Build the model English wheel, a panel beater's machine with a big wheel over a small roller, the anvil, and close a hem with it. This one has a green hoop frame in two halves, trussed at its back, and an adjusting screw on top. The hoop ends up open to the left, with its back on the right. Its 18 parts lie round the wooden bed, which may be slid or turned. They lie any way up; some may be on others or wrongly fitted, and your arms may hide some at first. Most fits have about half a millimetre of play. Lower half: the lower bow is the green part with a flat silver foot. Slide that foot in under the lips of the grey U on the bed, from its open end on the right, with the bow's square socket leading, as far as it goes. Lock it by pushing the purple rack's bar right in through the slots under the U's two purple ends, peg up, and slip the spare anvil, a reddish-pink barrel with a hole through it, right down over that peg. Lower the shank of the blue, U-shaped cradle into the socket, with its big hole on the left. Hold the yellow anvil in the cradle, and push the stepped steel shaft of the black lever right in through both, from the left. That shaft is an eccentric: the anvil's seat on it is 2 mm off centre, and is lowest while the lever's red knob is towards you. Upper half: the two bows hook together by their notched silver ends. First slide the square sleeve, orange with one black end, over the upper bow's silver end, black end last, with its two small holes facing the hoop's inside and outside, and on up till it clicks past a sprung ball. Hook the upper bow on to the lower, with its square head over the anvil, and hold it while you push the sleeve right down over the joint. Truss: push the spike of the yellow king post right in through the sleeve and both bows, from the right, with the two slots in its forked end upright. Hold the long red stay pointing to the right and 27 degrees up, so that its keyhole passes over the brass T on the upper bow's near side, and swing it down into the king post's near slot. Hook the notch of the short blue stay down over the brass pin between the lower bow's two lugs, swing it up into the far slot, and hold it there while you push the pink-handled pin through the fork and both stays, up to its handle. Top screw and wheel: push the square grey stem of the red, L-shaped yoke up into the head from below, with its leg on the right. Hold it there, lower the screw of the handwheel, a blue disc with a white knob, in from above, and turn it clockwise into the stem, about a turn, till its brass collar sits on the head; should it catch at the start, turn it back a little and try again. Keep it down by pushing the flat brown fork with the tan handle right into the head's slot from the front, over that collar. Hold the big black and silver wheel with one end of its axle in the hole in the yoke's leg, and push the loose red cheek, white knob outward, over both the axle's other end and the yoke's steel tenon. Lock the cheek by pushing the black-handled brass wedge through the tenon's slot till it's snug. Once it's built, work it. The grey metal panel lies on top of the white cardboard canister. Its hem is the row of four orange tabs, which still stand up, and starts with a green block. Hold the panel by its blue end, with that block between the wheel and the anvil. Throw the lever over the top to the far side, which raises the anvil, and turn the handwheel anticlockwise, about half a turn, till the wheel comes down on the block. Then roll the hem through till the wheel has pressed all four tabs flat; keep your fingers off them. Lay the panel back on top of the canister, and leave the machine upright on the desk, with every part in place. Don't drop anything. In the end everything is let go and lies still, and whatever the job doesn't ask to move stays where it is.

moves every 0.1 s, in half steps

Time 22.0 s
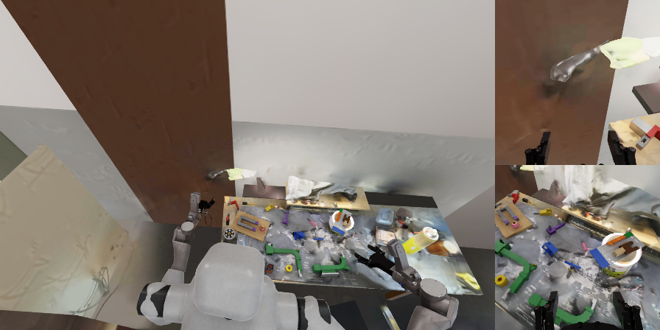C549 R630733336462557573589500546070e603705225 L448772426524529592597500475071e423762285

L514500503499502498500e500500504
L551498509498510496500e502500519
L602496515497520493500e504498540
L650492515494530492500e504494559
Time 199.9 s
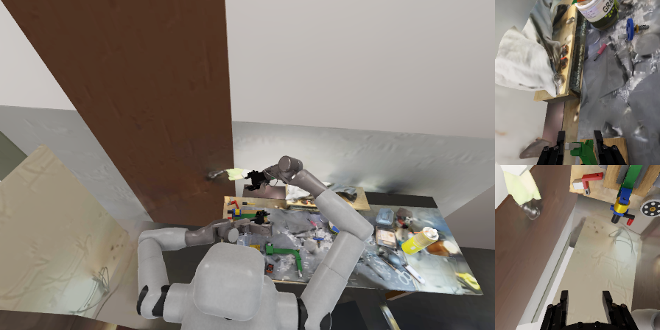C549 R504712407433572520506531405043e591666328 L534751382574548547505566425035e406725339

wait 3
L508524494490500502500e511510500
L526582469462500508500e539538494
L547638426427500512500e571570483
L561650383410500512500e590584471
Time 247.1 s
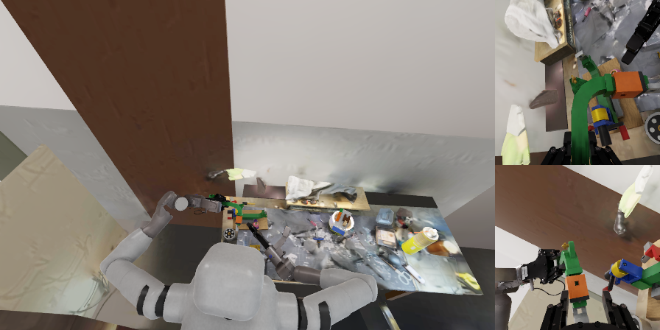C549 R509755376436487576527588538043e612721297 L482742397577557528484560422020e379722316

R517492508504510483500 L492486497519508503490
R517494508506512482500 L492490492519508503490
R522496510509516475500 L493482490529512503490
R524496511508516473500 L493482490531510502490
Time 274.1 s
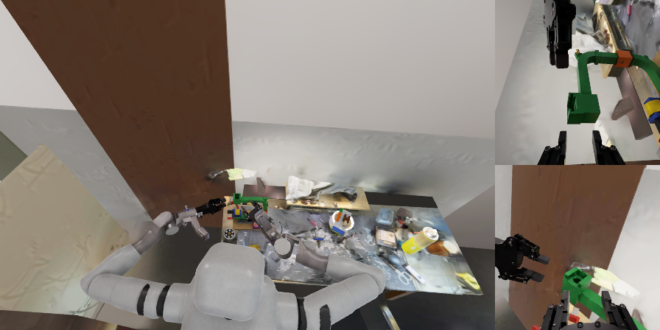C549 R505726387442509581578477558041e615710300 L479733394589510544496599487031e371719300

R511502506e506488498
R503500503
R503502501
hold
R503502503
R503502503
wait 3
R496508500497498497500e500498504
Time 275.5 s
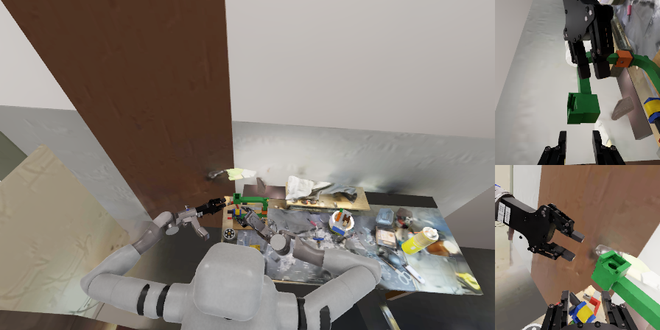C549 R493741382432530567561473575041e612706309 L479733394589510544496599487031e371719300

R432618447470456456500e461464573
R455630436467456447500e453450579
R491630434466458441500e448436577
R531620439466464436500e445426569
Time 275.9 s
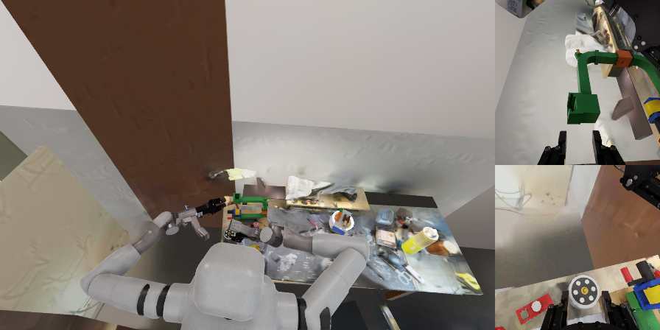C549 R488769367436571531524480595041e602696323 L479733394589510544496599487031e371719300

R567602452467472433500e443420559
R590576466471480436500e442418547
R603550482476490443500e447420533
R599526493481496451500e455430521
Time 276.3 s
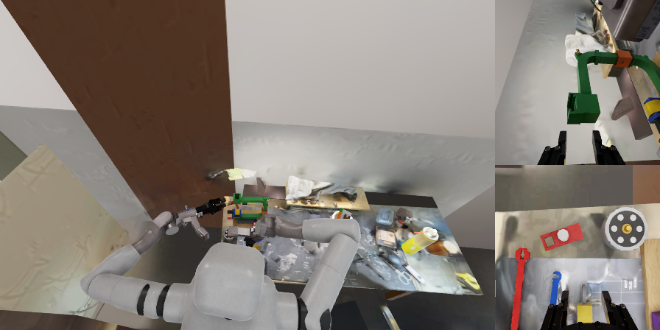C549 R506784359471595505507497600041e592682332 L479733394589510544496599487031e371719300

R581508500488500462500e464446513
R549500503492500477500e477466508
R519498503499500492500e490486502
R505500502
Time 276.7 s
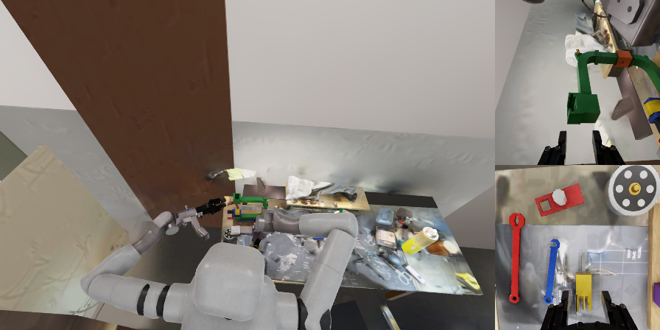C549 R515785359484599501507500600041e588675333 L479733394589510544496599487031e371719300

hold
hold
hold
R499508498
R497518499
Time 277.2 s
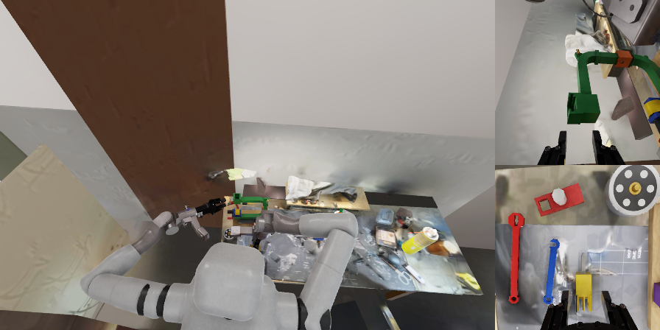C549 R515786359484599501507500600041e588676334 L479733394589510544496599487031e371719300

R497524499
R497526499
R496524500
R496524500e501530506
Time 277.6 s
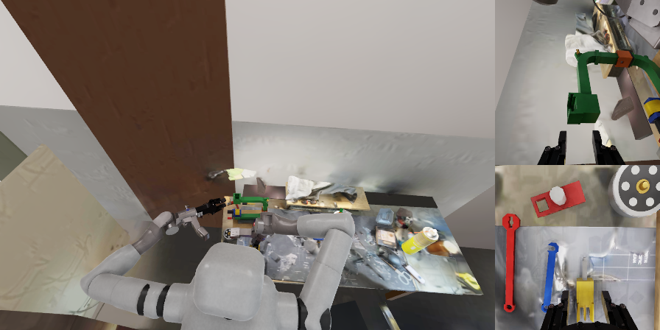C549 R514790359484599501507500600041e586679335 L479733394589510544496599487031e371719300

R496524500e502532504
R495524498
R496516500498500501490
R496506502498498501490
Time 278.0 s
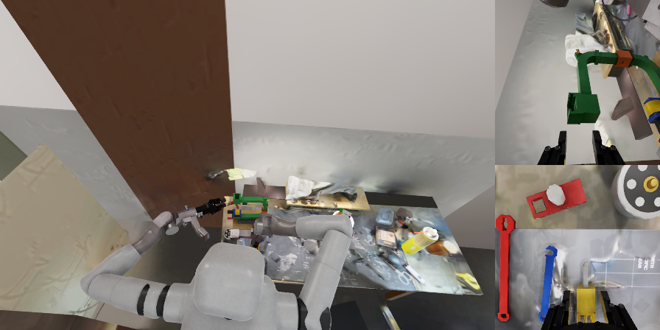C549 R514794359484599500507501600036e586683336 L479733394589510544496599487031e371719300

R498504501500498500485
R500504500502500499490
R500502500500500500480
R498500496498500501485
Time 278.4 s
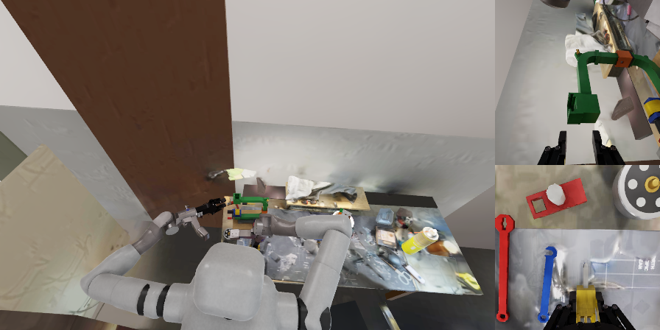C549 R514794359484599500506501600023e586683336 L479733394589510544496599487031e371719300

R500500500500500500487e504510498
R500500500500500500487e504510498
R497500499500500500487
R497496499
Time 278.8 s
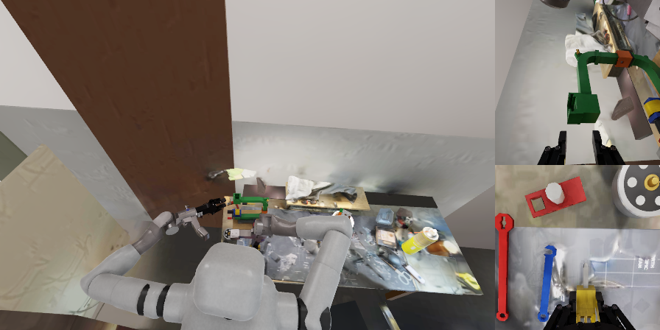C549 R514794359485599501507500600023e587683335 L479733394589510544496599487031e371719300

R497492499
R496476500
R496460502
R497454503
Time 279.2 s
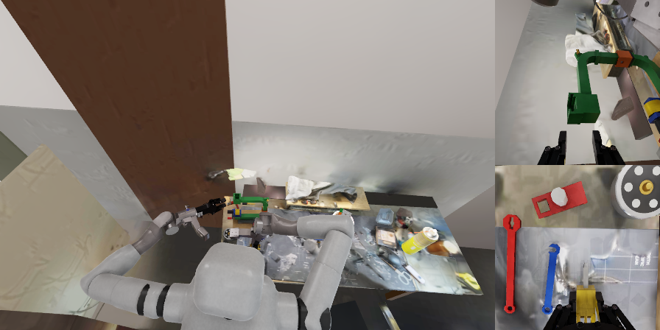C549 R514789359485599500507501600023e588681335 L479733394589510544496599487031e371719300

R497454503
R497454503
R497452503
R499452503
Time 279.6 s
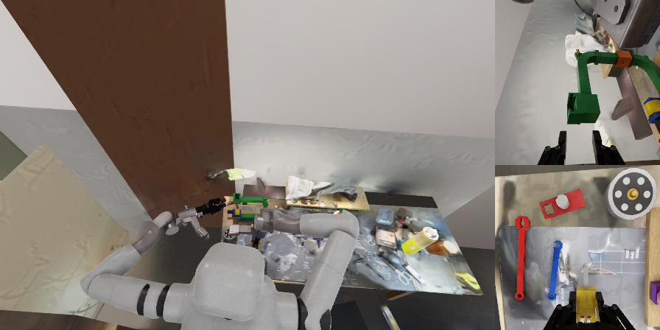C549 R514780359485599500507501600023e589676333 L479733394589510544496599487031e371719300

R497454503
R497472503
R496488502
R499498498
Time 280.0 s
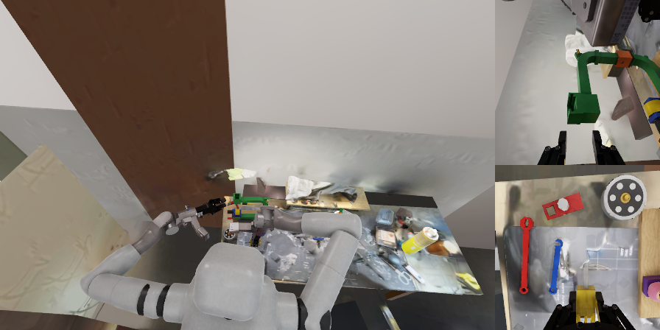C549 R514776359485599501507500600023e590673332 L479733394589510544496599487031e371719300

hold
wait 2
R506492508
R513488516
R521486524501500502490
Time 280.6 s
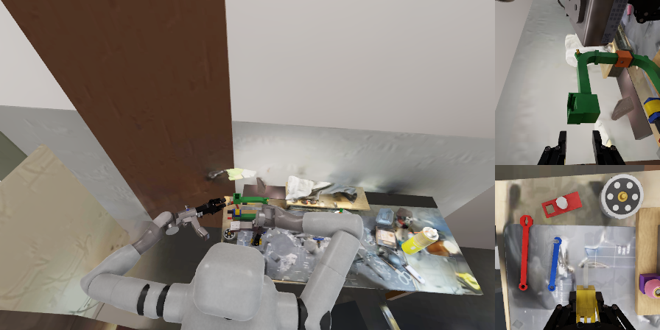C549 R515774360484599500506501600023e590672331 L479733394589510544496599487031e371719300

R521486524
R521486524
R513490516
R515492515
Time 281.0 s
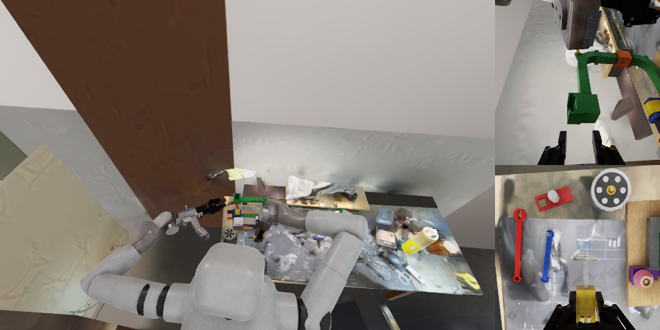C549 R518772364483599500506501600023e592670329 L479733394589510544496599487031e371719300

R519494518501498502490
R522492526
R524492525
R523490523
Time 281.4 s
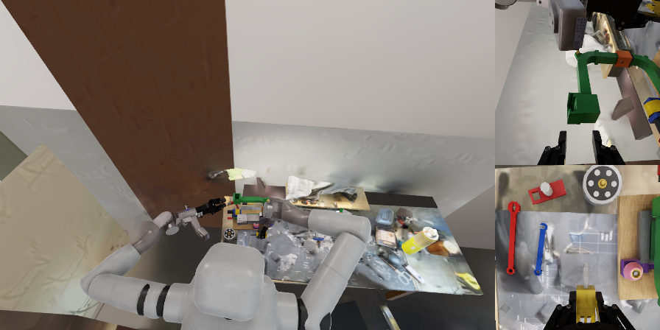C549 R522770368482598500505501600023e593668327 L479733394589510544496599487031e371719300

R523492523
R521492524501500502490
R517494519
R519494520
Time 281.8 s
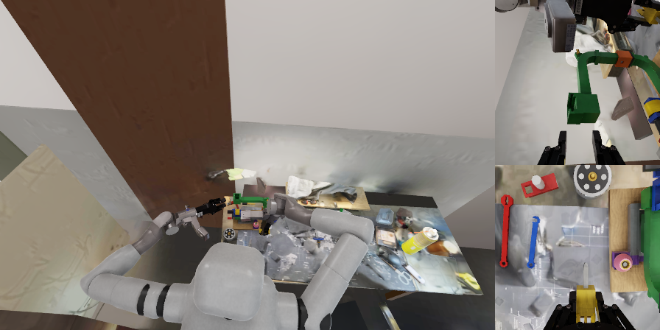C549 R526769371482598500504501600023e594668326 L479733394589510544496599487031e371719300

R522494521e513512495
R524494525503500501490e515514494
R518496521
R521496519
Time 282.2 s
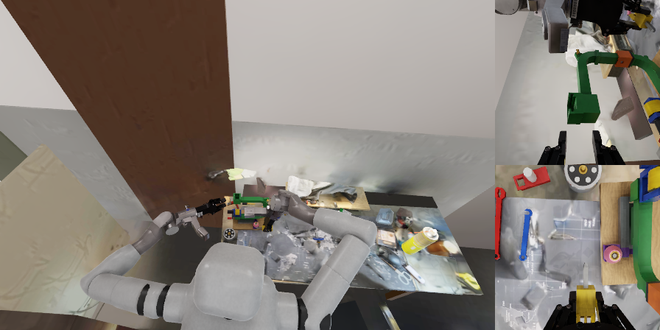C549 R530768375481598501504500600023e596669325 L479733394589510544496599487031e371719300

R525494522500498500490
R524494525
R519496520e507512497
R519496518e510514498
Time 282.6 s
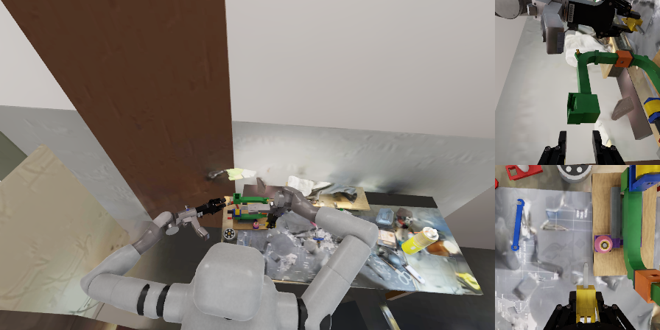C549 R534766379481598501503500600023e597669324 L479733394589510544496599487031e371719300

R517496519499500503490
R518496523
R521498524
R522498521501500502490
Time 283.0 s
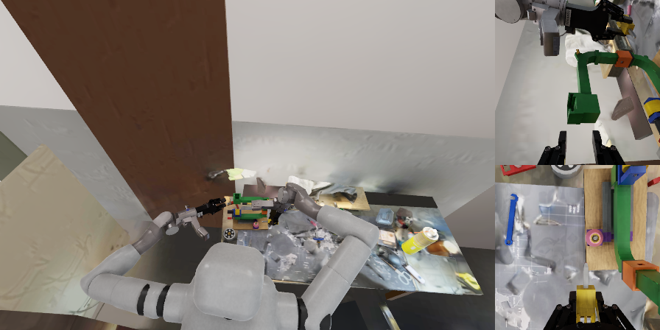C549 R537765384479598501502500600023e598670324 L479733394589510544496599487031e371719300

R522498521
R524498520
R520500516
R519500518498500501490
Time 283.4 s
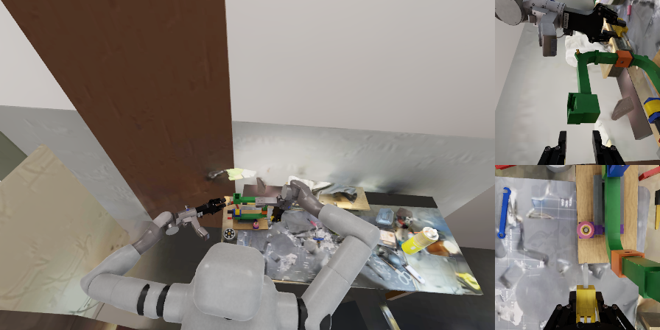C549 R541764387478598501502500600023e598670324 L479733394589510544496599487031e371719300

R519500520e502514504
R521502524501500502490e502514504
R513500521
R517500519
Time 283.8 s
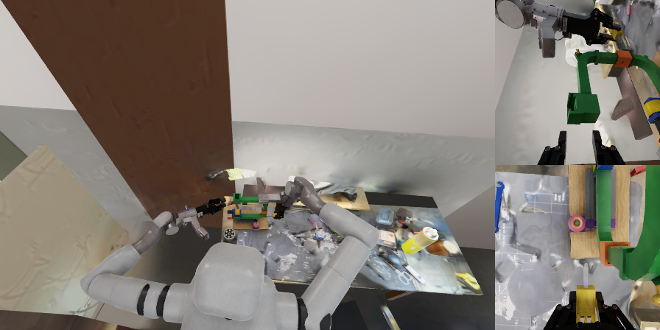C549 R545764392477597501501500600023e598672325 L479733394589510544496599487031e371719300

R516502517500498500490
R515502515
R513502514
R510502513
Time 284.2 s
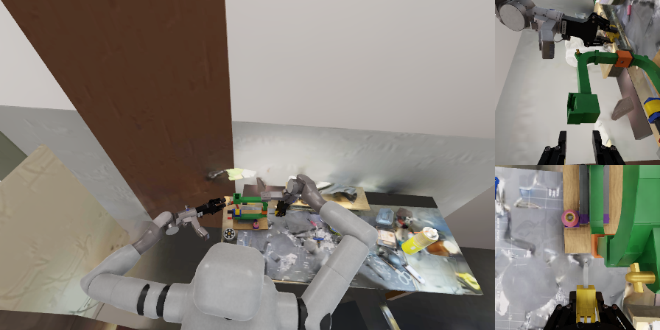C549 R547763395477597501501500600023e597673326 L479733394589510544496599487031e371719300

R511502511
R508502508
R503504507500500500490
R499506507
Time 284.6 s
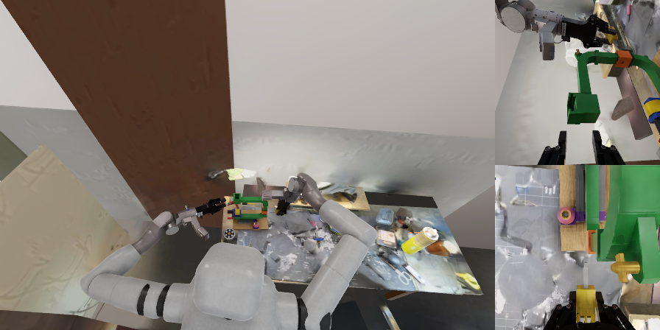C549 R548764396477597501501499600023e596673327 L479733394589510544496599487031e371719300

R499506509499498503490
R498506510
R498506510
R497504508
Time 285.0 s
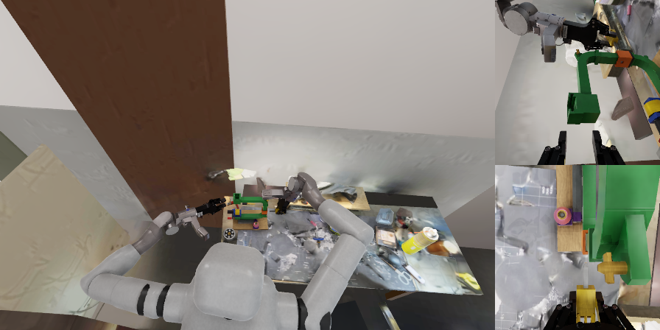C549 R548765398476597500500500600023e595674328 L479733394589510544496599487031e371719300

R497504508
R497504508
R495504509501498502490
R495504509
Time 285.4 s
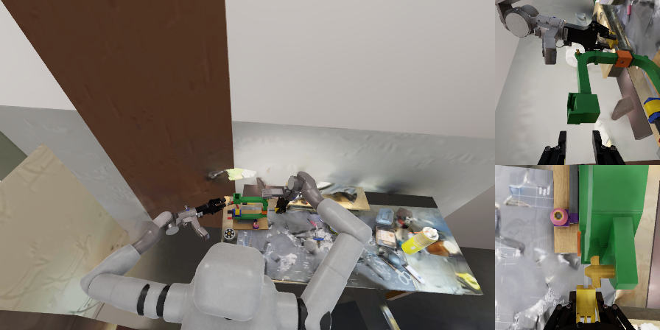C549 R547765400475597500499499600023e594675329 L479733394589510544496599487031e371719300

R497504508
R497504508
R498502505
hold
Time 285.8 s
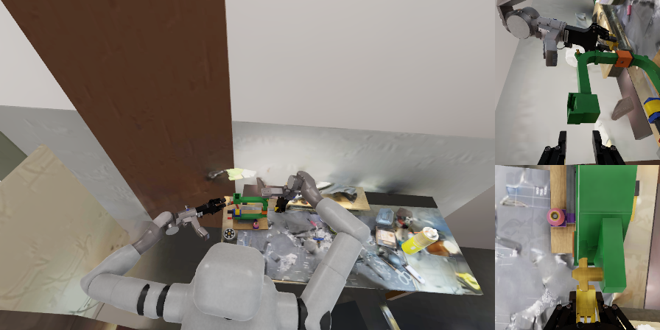C549 R547765401475597501499499600023e593675330 L479733394589510544496599487031e371719300

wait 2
R495502498
R493502499500498500490
R491502499
R491502499
